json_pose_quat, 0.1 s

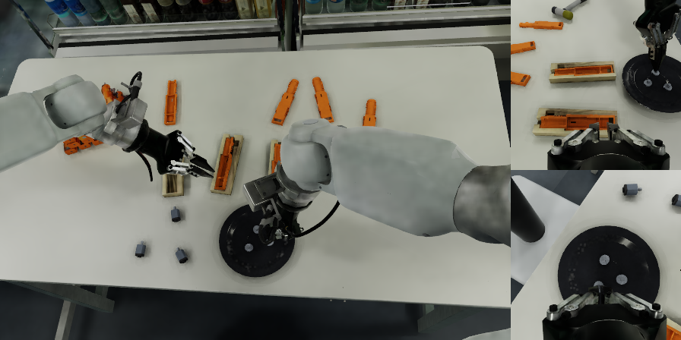R 403 -106 19, -17 30 -94, 87 50 1, 5. L 535 24 48, -8 -62 -78, -99 10 2, 13. Camera 154 -205 872, 42 15 -90, 6 -99 -13
{"right": {"position": [0.403, -0.106, 0.019], "rotation": [0.150, -0.492, -0.853, -0.090], "gripper": 0.005}, "left": {"position": [0.535, 0.024, 0.048], "rotation": [0.249, 0.635, -0.699, 0.214], "gripper": 0.013}}

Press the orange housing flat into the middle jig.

{"right": {"position": [0.403, -0.106, 0.020], "gripper": 0.000}, "left": {"position": [0.540, 0.025, 0.047], "rotation": [0.248, 0.634, -0.699, 0.219], "gripper": 0.012}}
